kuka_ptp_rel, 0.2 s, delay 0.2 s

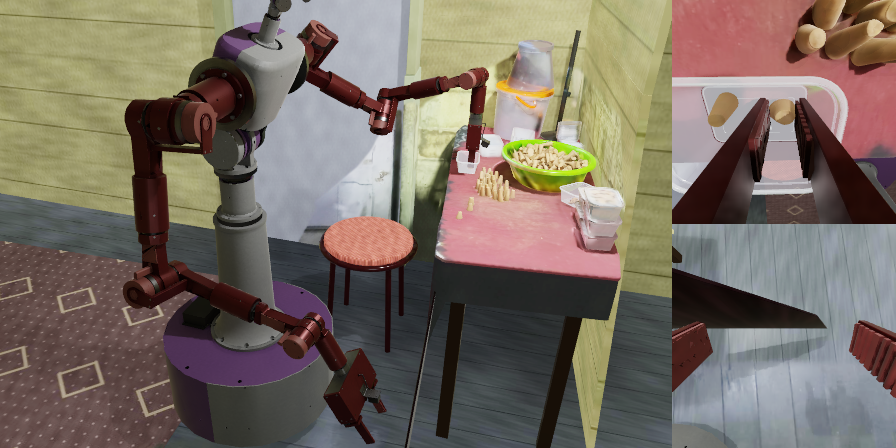R joints 116 -78 -86 -78 16 51 -8, 545 -401 -275, 51 -1 -86, 0 -100 1, 92. L joints 16 57 -57 -79 -50 110 -27, 605 533 34, 1 0 -100, 9 -100 1, 16. Base. Head 47 47. Camera 794 -1375 804, -29 83 -48, 94 33 0

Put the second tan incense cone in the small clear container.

L: PTP_REL {A1 0.35, A2 -0.01, A3 0.05, A4 0.16, A5 0.13, A6 -0.42, A7 0.13}
L: GRIP(13.4)
